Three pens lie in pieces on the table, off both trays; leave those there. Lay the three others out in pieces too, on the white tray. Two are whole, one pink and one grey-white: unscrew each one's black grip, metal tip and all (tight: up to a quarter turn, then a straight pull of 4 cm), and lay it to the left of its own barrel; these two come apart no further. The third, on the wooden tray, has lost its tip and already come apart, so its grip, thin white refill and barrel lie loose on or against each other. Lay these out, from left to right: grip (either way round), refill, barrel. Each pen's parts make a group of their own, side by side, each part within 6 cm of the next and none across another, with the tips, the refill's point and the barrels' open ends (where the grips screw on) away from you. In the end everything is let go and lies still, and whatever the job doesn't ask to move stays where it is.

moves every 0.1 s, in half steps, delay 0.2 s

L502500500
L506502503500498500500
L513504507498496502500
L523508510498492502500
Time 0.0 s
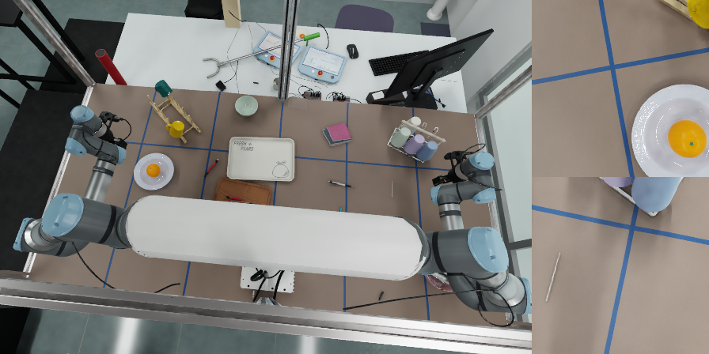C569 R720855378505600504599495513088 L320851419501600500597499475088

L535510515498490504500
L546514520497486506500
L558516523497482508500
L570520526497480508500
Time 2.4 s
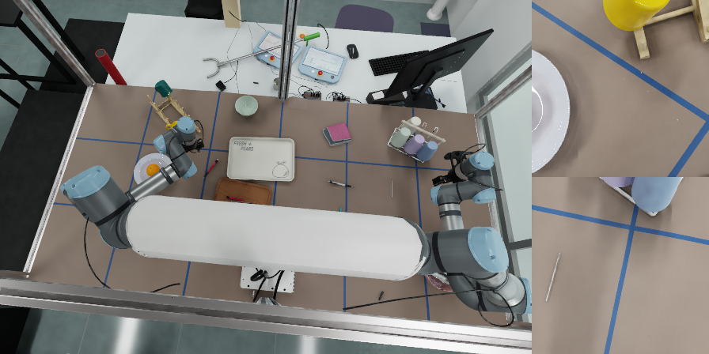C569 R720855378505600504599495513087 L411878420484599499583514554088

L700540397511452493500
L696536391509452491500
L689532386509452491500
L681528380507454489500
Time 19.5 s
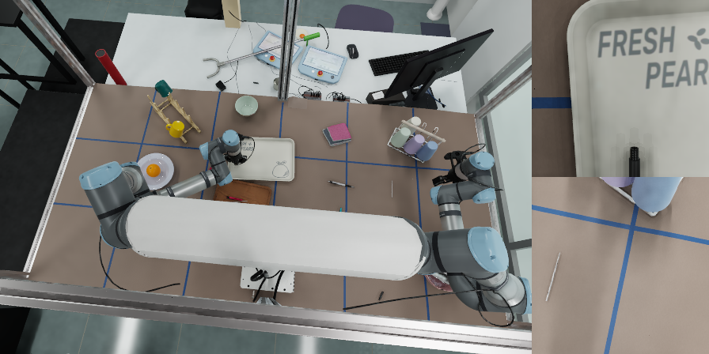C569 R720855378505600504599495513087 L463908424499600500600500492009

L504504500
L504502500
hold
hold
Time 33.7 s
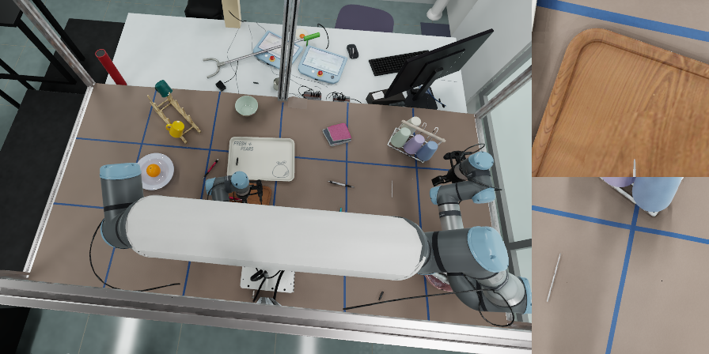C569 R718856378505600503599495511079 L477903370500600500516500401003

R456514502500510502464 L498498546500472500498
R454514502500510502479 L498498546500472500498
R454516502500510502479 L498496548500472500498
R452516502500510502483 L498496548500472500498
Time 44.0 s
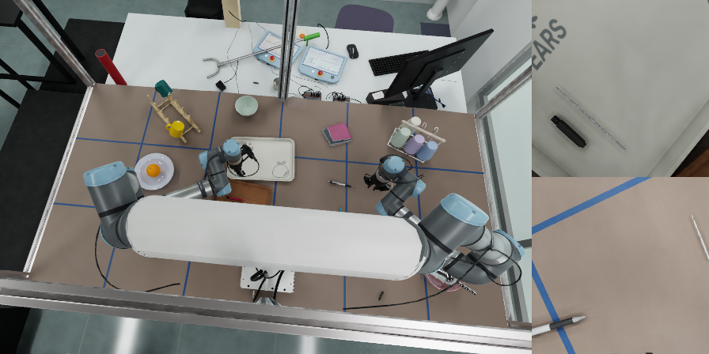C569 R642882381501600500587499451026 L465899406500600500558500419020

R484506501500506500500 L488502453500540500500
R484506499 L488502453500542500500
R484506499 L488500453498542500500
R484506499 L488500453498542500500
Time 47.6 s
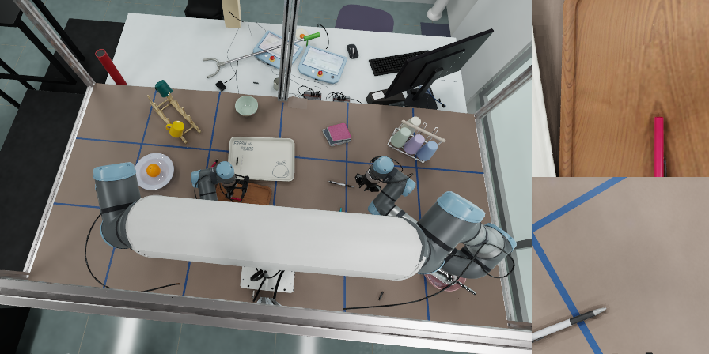C569 R632885382500600500583499444026 L460900379500600500482500402020

hold
hold
hold
hold
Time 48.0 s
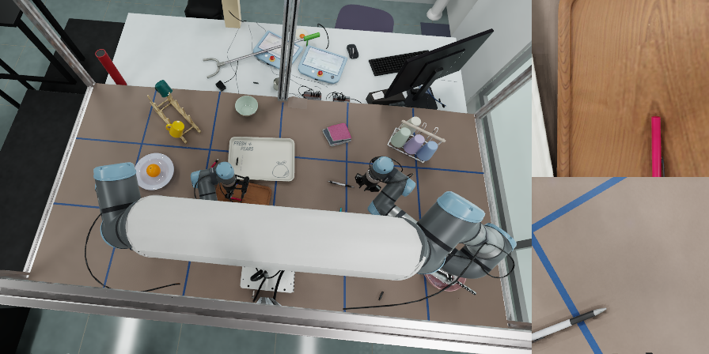C569 R632885382500600500583500444026 L459900379500600500481500402020

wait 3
R494508504500514500500 L504502496500500500506
R489518509500530500500 L507504491500500500506
R485526515500544500500 L511504487500500500506
R483532517500552500500 L513506485500498500506
R482534520500558500500 L517504483
R482536520500558500500 L517504483
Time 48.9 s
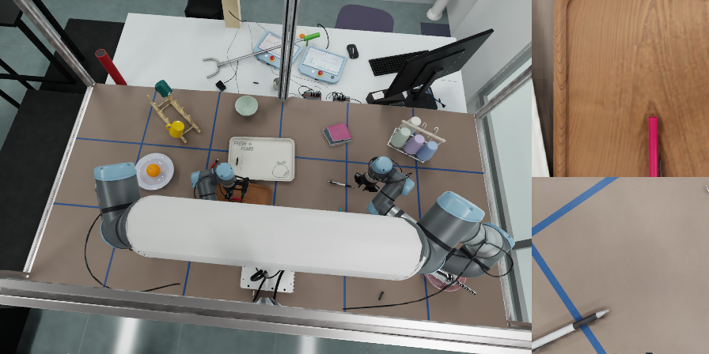C569 R630887383500600500575500434026 L460900378500600500481500402026

R480536520500560500500 L517504483
R480538520500560500500 L517504483
R480538522500560500500 L517506483
R480538522500560500500 L517506483
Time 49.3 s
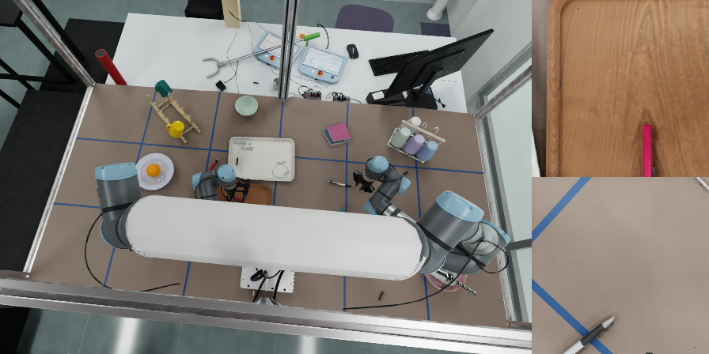C569 R628891385500600500557500418026 L462901376500600500481500402026

R480538522500562500500 L517506483
R482538520500562500500 L517508483
R482538520500562500500 L517510485500498500500
R482536520500560500500 L515512485
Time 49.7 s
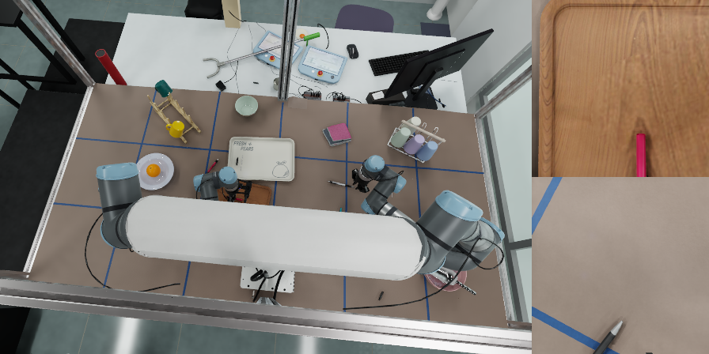C569 R625895388500600500535500406026 L463902374500600500481500402026

R487528515500546500500 L511510489
R487528513500542500500 L509512491
R489526513500540500500 L509512493
R489526511500538500500 L507512493
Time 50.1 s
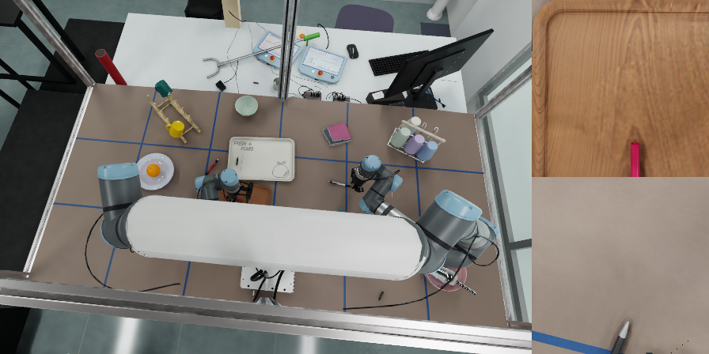C569 R623899390500600500512500401026 L465903372500600500482500402026

R491526511500538500500 L506514496
R491524509500536500500 L506514496
R493524509500534500500 L504514498
R493522509500530500500 L504512498
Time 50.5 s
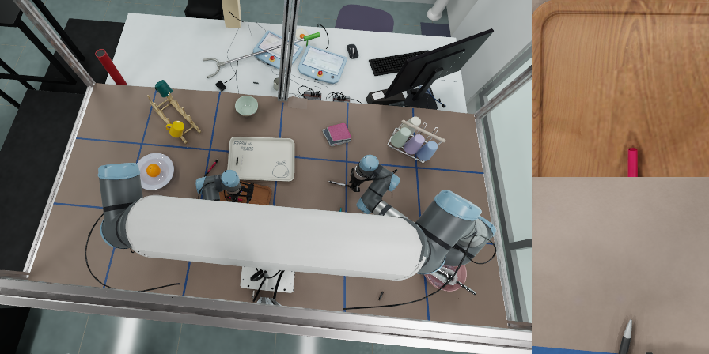C569 R622902391500600500497500400026 L466904371500600500482500402026

R495520506500526498500 L502512500
R496520504500522498500 L502510500
R498518504500518498500 L502510500
R498518504500514500500 L502510500
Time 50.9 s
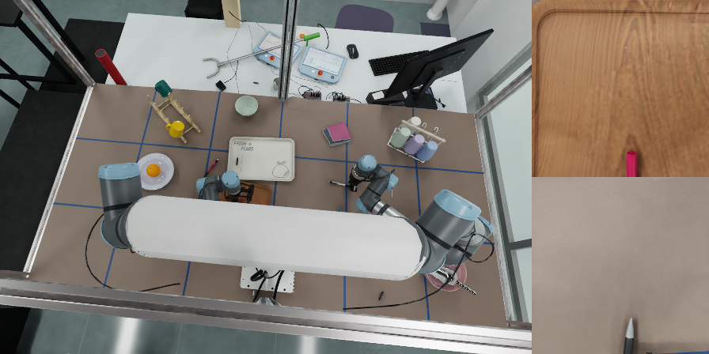C569 R621904392500600500485500401026 L466906371500600500482500402026

R498516502500512500500 L502508500
R498514502498510500500 L502508500
R498512502498508500500 L502506500
R500512502 L502506500
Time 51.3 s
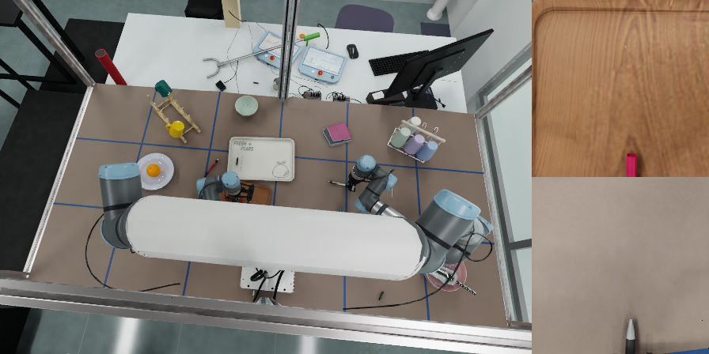C569 R621906392500600500479500402026 L466907371500600500482500402026

R500510500 L502506502
R500510500 L502506502
R502510500 L502506502
R502510500 L502506500
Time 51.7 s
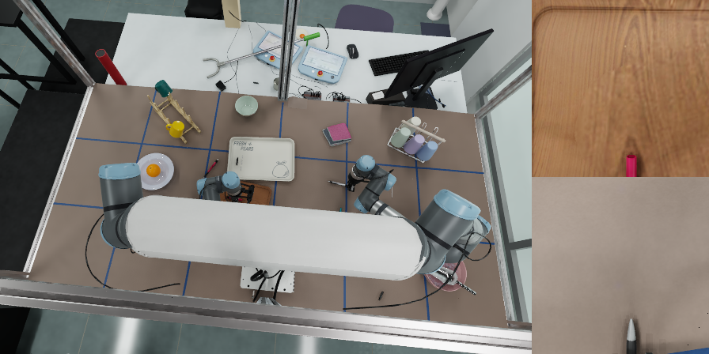C569 R620907393500600500477500403026 L466907371500600500482500402026

R502510500 L502504500
R502510500 L502504500
R500510498 L500504500
R500510498 L500506502
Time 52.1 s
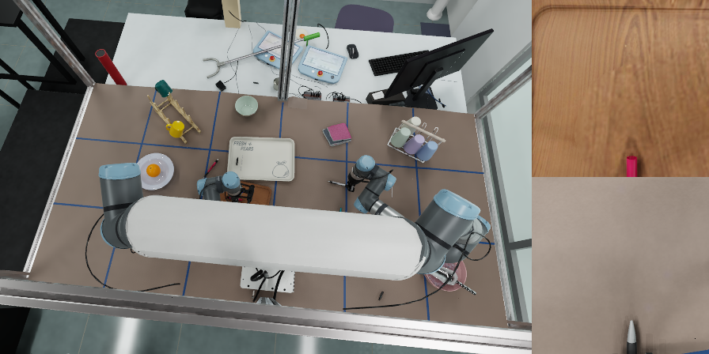C569 R620908393500600500477500403026 L466908371500600500482500402026

R500510500 L500506502
R502510500 L500506502
R502508500 L502504500
R502506500
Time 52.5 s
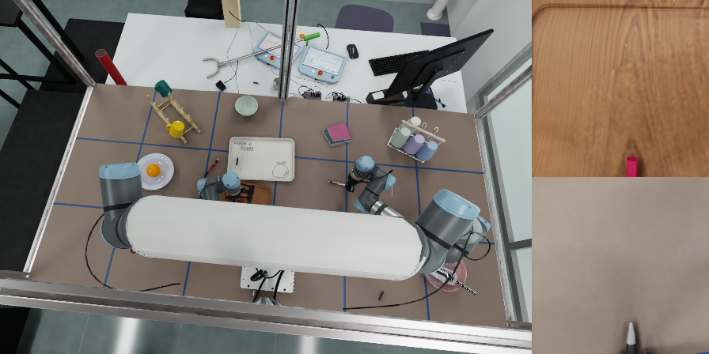C569 R620909393500600500477500403026 L466909371500600500482500402026

R502504500
hold
hold
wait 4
R500500500500500500474 L498500500500498500474
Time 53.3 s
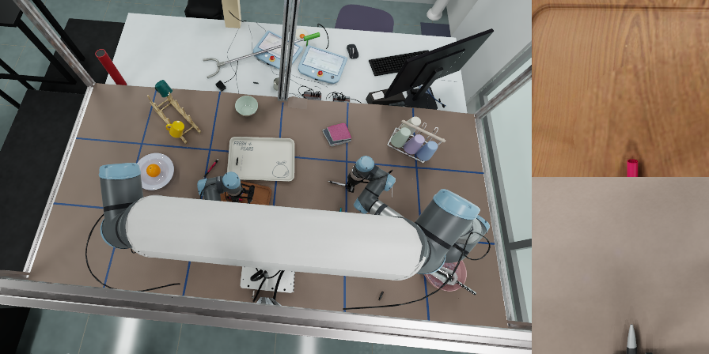C569 R621910393500600500477500403026 L466909371500600500482500402026

R500500500500500500474 L498500500500498500474
R500500500500500500474 L498500500500498500474
hold
R500500500500500500483 L498500500500500500488
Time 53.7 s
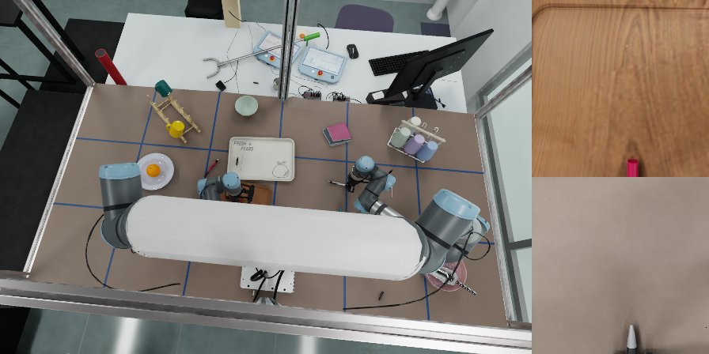C569 R621910393500600500477500403017 L466909371500600500483500402013

R500500500500500500490 L498500500500500500491
R500500500500500500490 L500498500500500500491
R500500500500500500490 L500498500500500500491
hold
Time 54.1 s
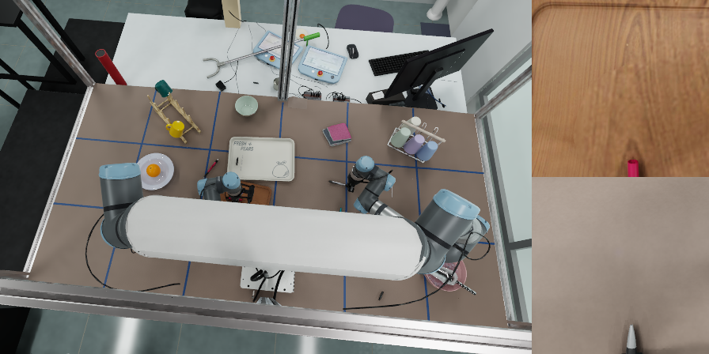C569 R621910393500600500477500403010 L466909371500600500483500401009

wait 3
R500488500 L500490502
R500476500 L500478502
R500466500 L500468504500496500491
R502456500 L503460508500490500491
R500452500 L503462516500482500491
R500450502 L504464524500474500491
R496450502 L507468532500470498491
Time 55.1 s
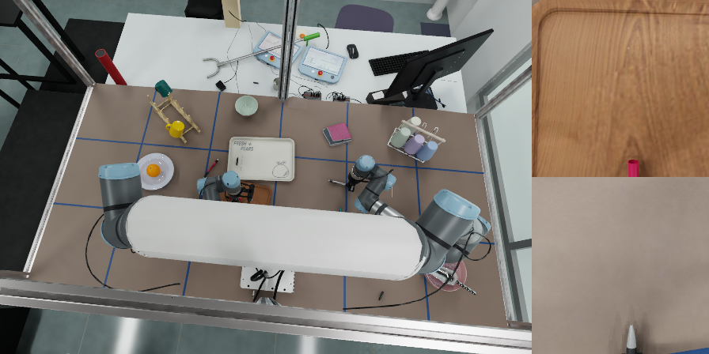C569 R620906392500600500477500403010 L466905371500600500485500401009

R494452504 L509474537500468498491
R489454507502498500490 L511478541500466498491
R483456509 L512484545500464500491
R477460514502496500490 L510490547500464500491
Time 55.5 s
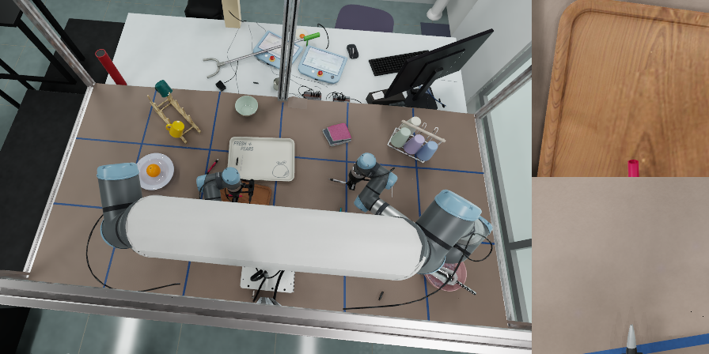C569 R620901393500600500477500403010 L467901375500600500497500400009

R471464516502494500490 L510492547500464500491
R467468519502494500490 L510494547500464500491
R463474519502494500490 L510496547500464500491
R462478521502494500490 L510498549500464500491
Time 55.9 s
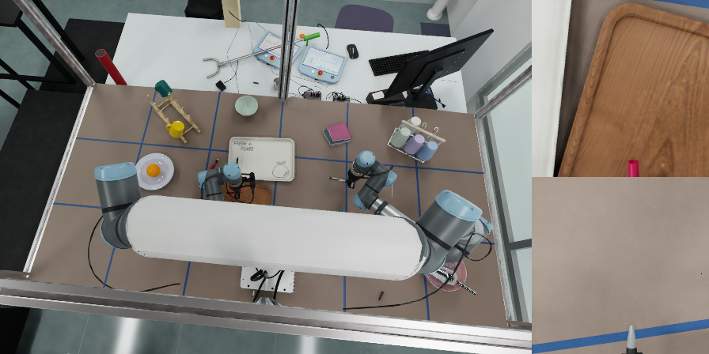C569 R617896394500600500479500402010 L468900380500600500512500401009

R460482521500494500490 L510498549500464500491
R458486522500494500490 L510500549500464500491
R458490522500494500490 L512500549500464500491
R458494522500494500490 L512500549500464500491
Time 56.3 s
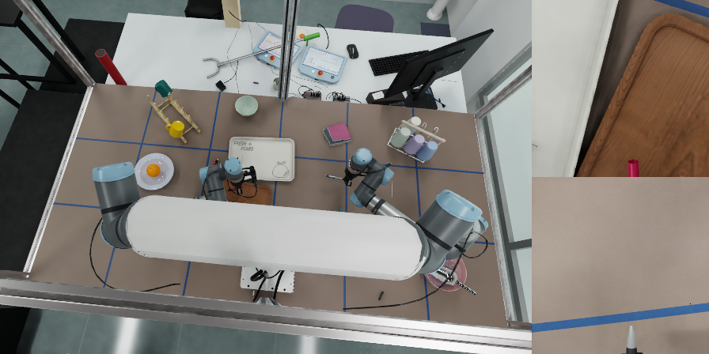C569 R612894397500600501481501402010 L469900386500600500527500404009

R458496522500494500490 L512498547500464500491
R456496522502494500490 L512498547500464500491
R456496522502494500490 L512498547500464500491
R456496522502494500490 L510498549500464500491
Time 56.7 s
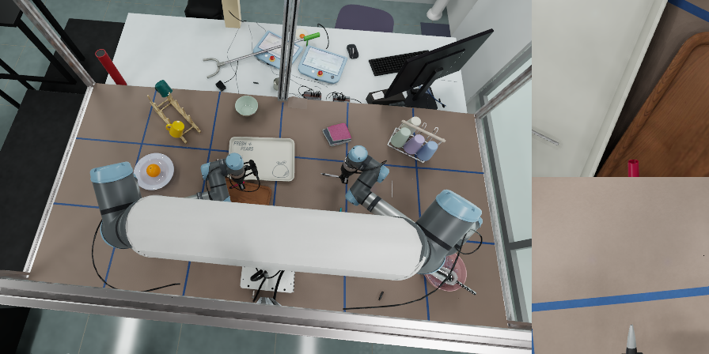C569 R607893399500600501483501401010 L470900391500600500541500409009

R457498520502494500490 L510498549500464500491
R457498520500494500490 L510498549500464500491
R457498520500494500490 L512498549500464500491
R456496522500494500490 L512498549500464498491
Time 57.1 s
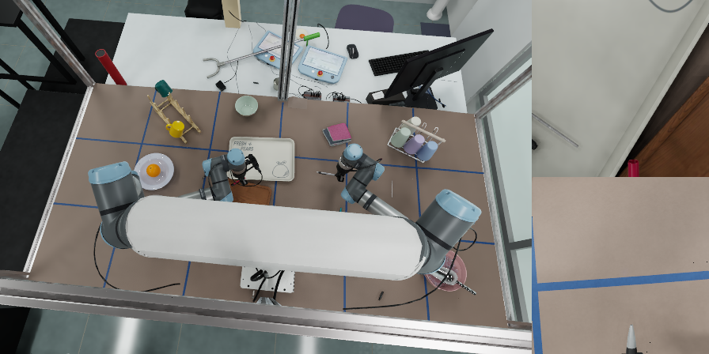C569 R601892402500600502486502401010 L471899397499600500554500416009

R456496522500494500490 L512498549500464498491
R456496522500494500490 L512498549500464498491
R456496522500494500490 L510498549500464500491
R456498520502494500490 L510498549500464500491
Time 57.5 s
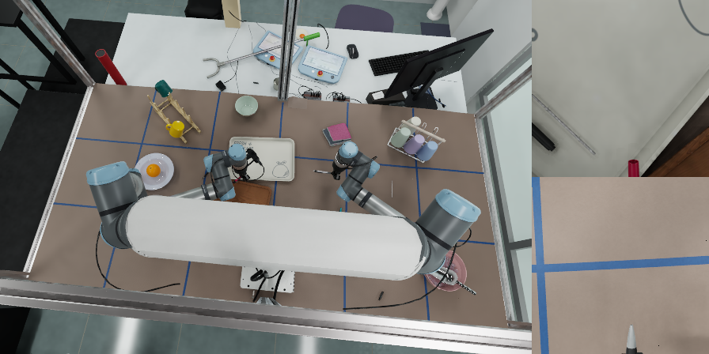C569 R596892404500600502488502401010 L472899402500600500566500425009

R456498520502494500490 L510498549500464500491
R457498520502494498490 L512498549500464500491
R458498522502494498490 L512498549500464500491
R458496522500494498490 L512498549500464500491
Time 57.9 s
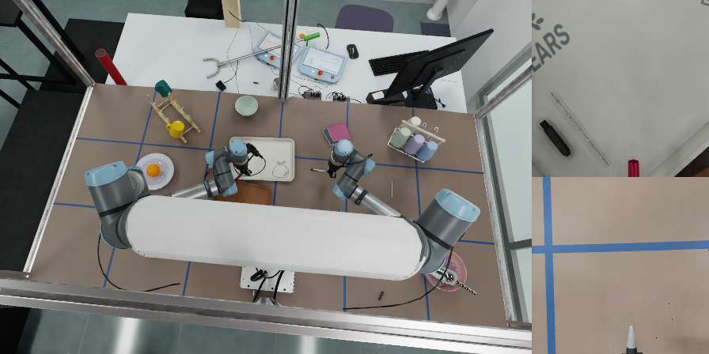C569 R591892407500600502491502400010 L473899408500600500577500436009

R456496522500494500490 L512498549500464500491
R456496522500494500490 L512498549500464500491
R456496520500494500490 L512498549502464500491
R456496520500494500490 L512500549502464500491
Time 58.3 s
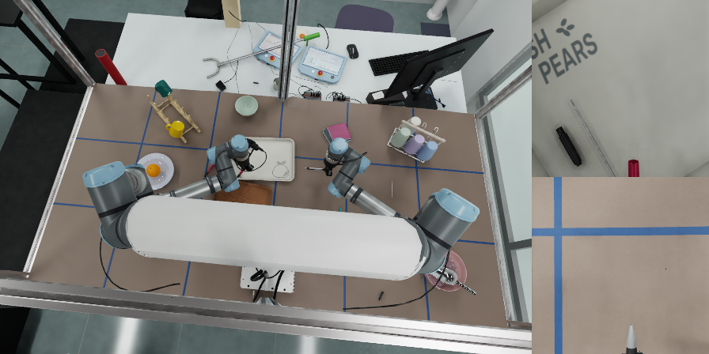C569 R586891409500600503493503400010 L475899414500600500585500448009

R456498520502494500490 L512500549502464500491
R456498522502494500490 L510502549500464500491
R458498522502494500490 L510504547500466498491
R467498517 L509504537500474498491
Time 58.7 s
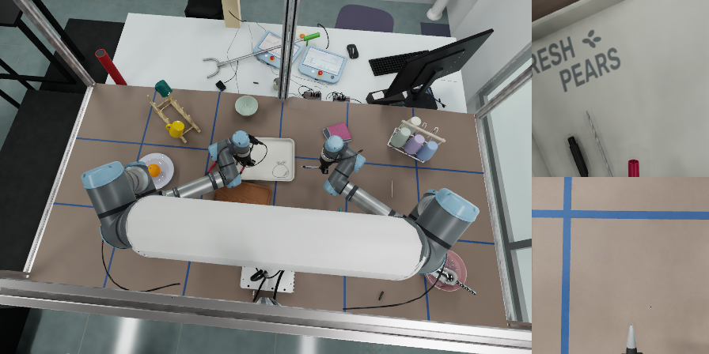C569 R580891412500600503496503400010 L476899419499600500592501461009

R469498515500494500490 L509506533500474498491
R471498514 L509508531500476500491
R473498512 L508508529500478500491
R473498512500496500490 L506512528500478500491
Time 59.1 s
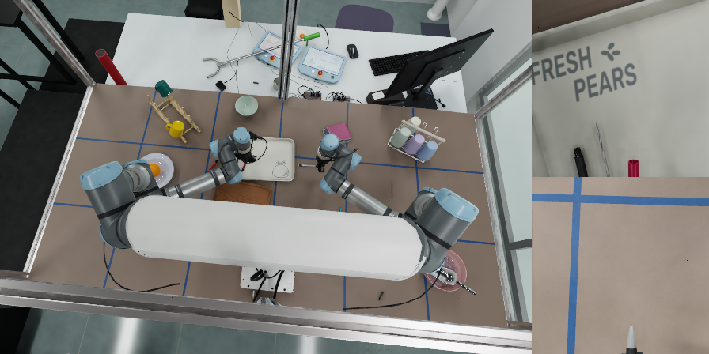C569 R576891414500600504498504400010 L477900424500600500596500472009

R473498512 L506514524500480500491
R475498510500496500490 L506516522500480500491
R477498510 L506516520500482500491
R479498510 L505516516500484500491
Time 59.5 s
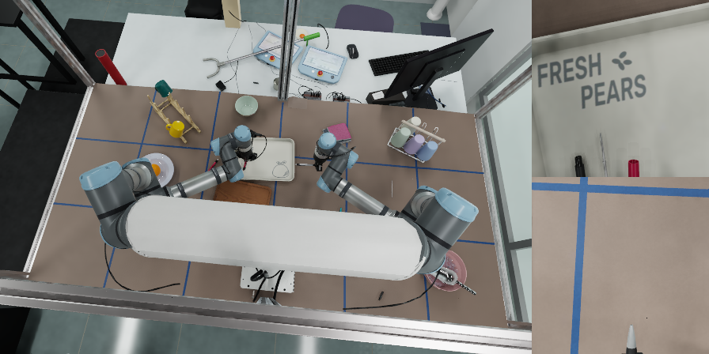C569 R573890416500600504499504400010 L477902427500600500598500481009

R481498510500496500490 L503514512500488500491
R483498507 L503514510500490500491
R485498507 L503514508500492500491
R487500507 L502512506500492500491
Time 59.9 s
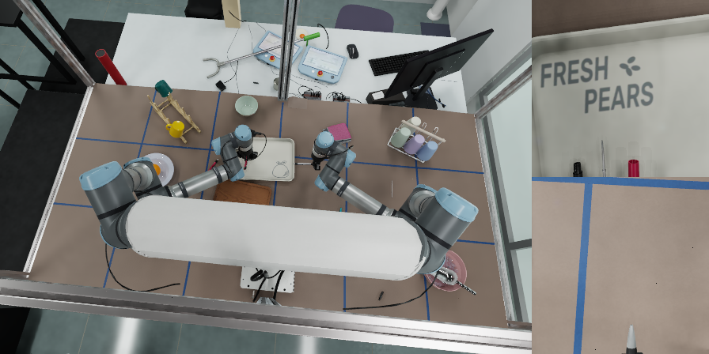C569 R570890417500600504501504400010 L477904428499600500599500487009

R488500505 L504512506502494498491
R490500505 L504510504
R490500505 L504510502
R490500505502498500490 L502510502
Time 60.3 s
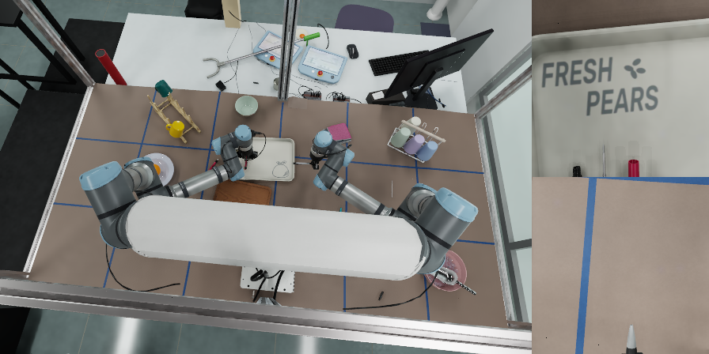C569 R569890418500600504501504400010 L478905429500600500600500490009

R490500503 L502512500
R492500503 L500512498
R490498503 L500512498
R492498505 L502512498
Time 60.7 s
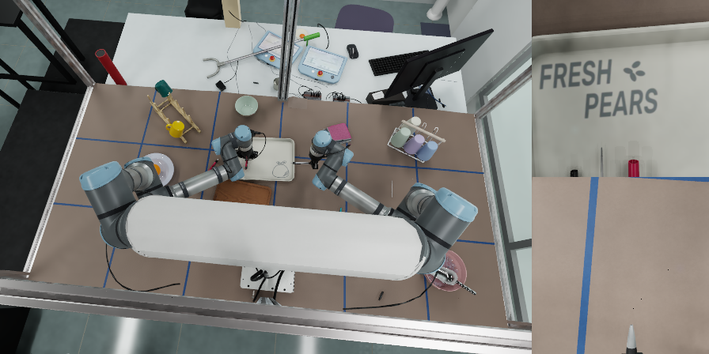C569 R568890418500600504502504400010 L478906429500600500600500491009

R490498505 L500512498
R492498505 L502512498
R492500505 L502510498
R492500503500498500490 L502510498
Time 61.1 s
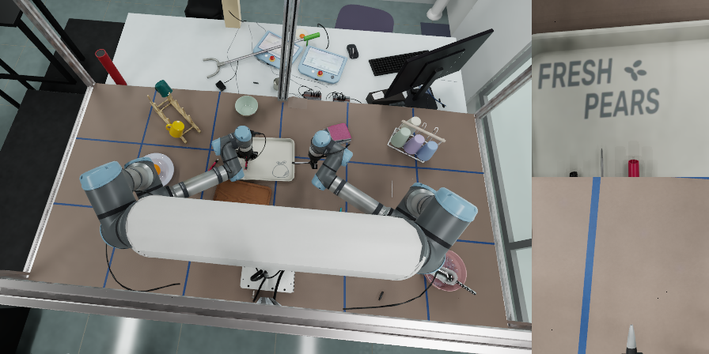C569 R567890418500600505502505400010 L478907429500600500600500491009

R492500503 L502510500
R492500503 L502508500
R494500502 L504508500
R496500502 L504504498
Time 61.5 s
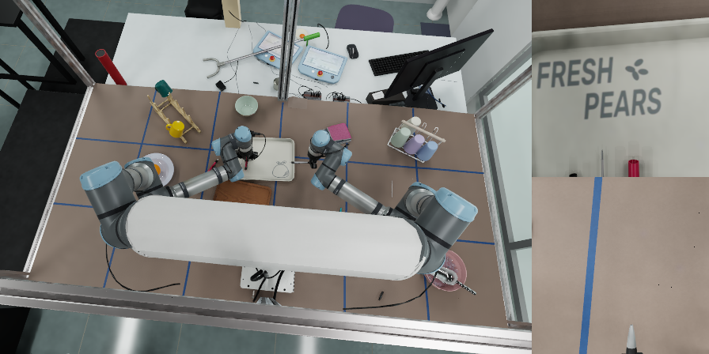C569 R566890419500600505502505400010 L477908429500600500600500491009

L504504498
L504502498
L504502498
L504502500
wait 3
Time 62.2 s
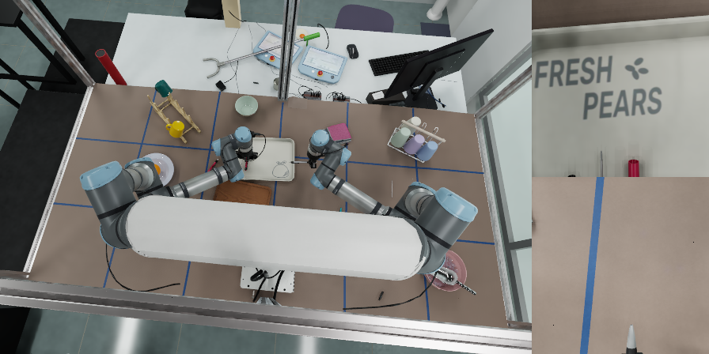C569 R566890419500600505503505400010 L478909429500600500600500491009

hold
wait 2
L498498500500498502514
L498498500500498502511
R498500500 L498488500500498502511
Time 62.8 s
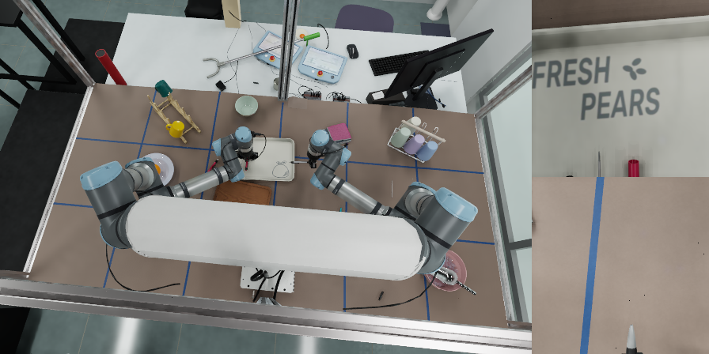C569 R566890419500600505503505400010 L478909429500600500600500491009

R494498501 L500476500500500500511
R492498503 L504464500504506500500
R490498505 L504458500508512499500
R490500505500498500490 L506456501514522501500
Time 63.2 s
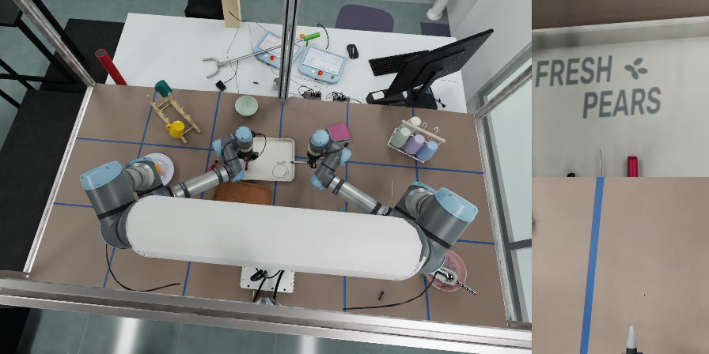C569 R565890419500600505503505400010 L478907429500600500600500491020

R490500505 L510456499518530500500
R490500505 L516460497522534502500
R488500505 L523464492524538502500
R488500505 L527468490526540502500
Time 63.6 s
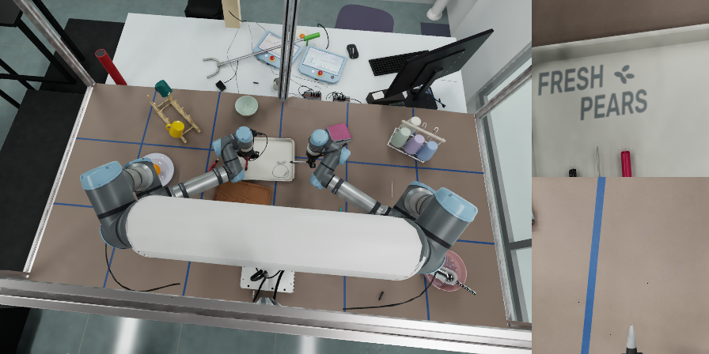C569 R564890420500600505503505400010 L480902429500600507598501482020

R488500505 L531470489526540502500
R488500505500498500490 L535474489526542502500
R490498505 L539476489526542502500
R490498505 L539478489526542502500
